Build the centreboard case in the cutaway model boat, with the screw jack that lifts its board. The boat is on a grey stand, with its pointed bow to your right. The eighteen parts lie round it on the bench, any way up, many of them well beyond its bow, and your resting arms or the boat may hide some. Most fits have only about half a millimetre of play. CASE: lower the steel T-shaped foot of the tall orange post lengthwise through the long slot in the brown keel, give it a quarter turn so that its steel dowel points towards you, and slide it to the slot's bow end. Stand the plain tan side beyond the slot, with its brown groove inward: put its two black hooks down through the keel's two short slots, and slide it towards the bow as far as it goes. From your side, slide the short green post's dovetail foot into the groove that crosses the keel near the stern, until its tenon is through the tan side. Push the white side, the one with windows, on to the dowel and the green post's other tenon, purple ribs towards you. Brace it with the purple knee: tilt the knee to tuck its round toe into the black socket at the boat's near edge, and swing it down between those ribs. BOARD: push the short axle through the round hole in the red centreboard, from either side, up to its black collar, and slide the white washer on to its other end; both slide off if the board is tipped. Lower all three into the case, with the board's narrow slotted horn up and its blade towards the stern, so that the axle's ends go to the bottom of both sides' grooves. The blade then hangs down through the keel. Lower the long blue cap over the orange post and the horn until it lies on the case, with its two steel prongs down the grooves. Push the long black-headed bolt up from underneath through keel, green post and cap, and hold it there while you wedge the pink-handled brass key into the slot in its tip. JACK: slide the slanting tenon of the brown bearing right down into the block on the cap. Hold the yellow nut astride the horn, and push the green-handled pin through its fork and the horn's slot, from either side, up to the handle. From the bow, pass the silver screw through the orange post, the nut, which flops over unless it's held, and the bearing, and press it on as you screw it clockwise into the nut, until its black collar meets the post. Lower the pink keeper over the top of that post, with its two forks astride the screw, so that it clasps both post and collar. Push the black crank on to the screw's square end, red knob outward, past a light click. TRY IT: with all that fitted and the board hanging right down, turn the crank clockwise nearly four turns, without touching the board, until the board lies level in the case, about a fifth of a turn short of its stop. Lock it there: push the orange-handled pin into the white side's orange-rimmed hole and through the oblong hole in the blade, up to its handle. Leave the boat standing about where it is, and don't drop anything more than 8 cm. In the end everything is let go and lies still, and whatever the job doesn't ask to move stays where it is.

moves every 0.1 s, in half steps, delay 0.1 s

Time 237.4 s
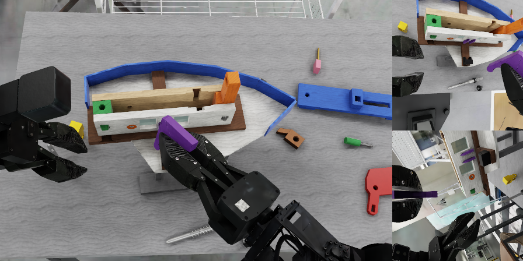C565 R501636307433517572429460443012e627615237 L470661303547588508513503401024e381583244

R492516531470514488490 L482594488495476503500
R494520529475512481490 L484580491495480503500e501544496
R496524528479510475490 L494544491496490501500e500532498
R498526528481510474490 L502516492
R497526524485510472490e443522560
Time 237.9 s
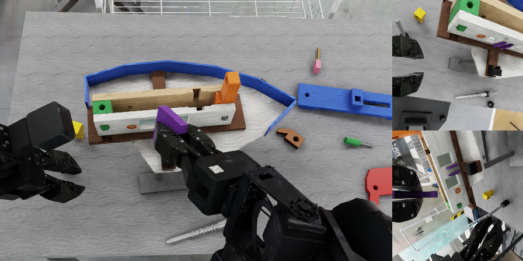C565 R500644314448547571416460464012e618620251 L466679301543589514530500405024e380591243

R500526520488512469490e437522559
R501528516488512467490
R501528515490512467490
R504528511493514466490
R505526507495514466490
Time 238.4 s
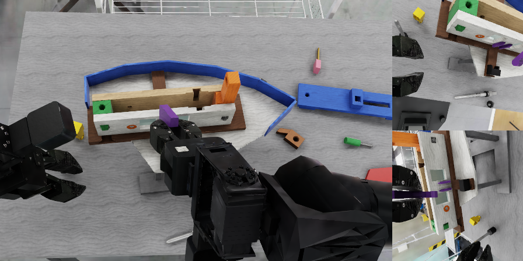C565 R501652318473567569404483479012e602624265 L466679301543589514530500405024e381592243

R502536502495510474490
R502546498496508481490
R505546497498504487490
R501542496
R501524496e504498499
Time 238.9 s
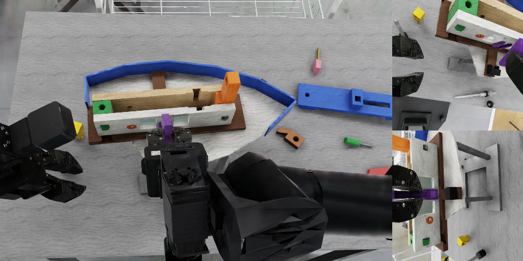C565 R502661318490572569401500486012e591626271 L466679301543589514530500405024e381592243

R502510498e504492503
hold
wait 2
R502500500
R502500498
R500502498
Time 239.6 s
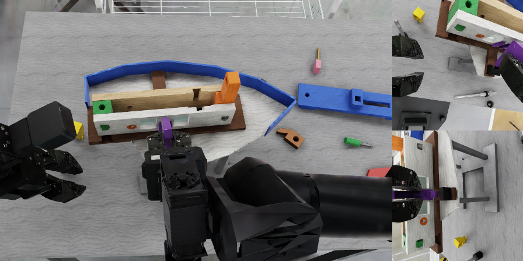C565 R502663318491572569401500486012e592626271 L466679301543589514530500405024e381592243

R500506498
R500510498
R501512496
R500512498e507490504
R500512498e507488506
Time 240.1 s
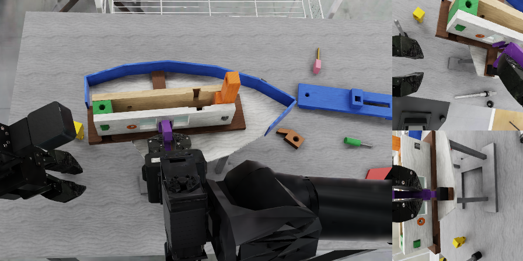C565 R502665317491572569401500486012e592627270 L466679301543589514530500405024e381592243

R502510500
R502510500
R502508498496500501490
R501506496490500500490
R500502498486500497490e497478516
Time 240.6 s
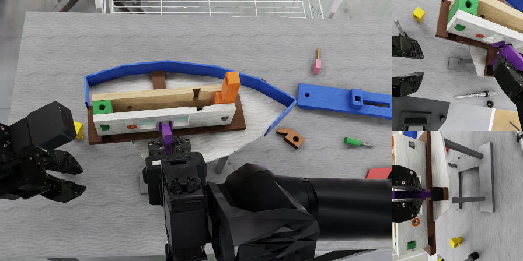C565 R502667317490574567401500486012e593625271 L466679301543589514530500405024e381592243

R500502498484500497490e494474519
R500502498486500497490
R500502498486500497490
R500502498492500498490
hold
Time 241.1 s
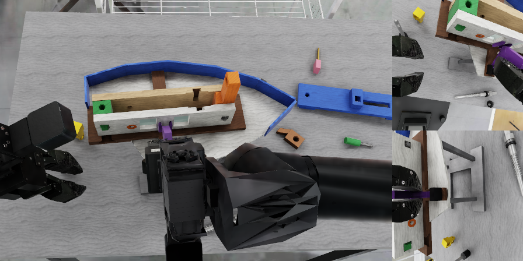C565 R502668316492582557401500486012e592621274 L466679301543589514530500405024e381592243

hold
hold
R500502500492500498490
R500504502484500497490
R500504502482500496490
R500504502482500496490
